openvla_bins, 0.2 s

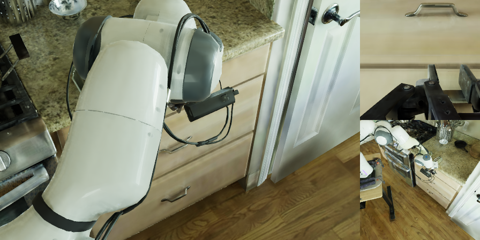R 7 -39 1345, -16 42 89, -86 38 -34, 28. Camera 852, 0 -67 -74

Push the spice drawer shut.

128 128 128 129 128 128 82
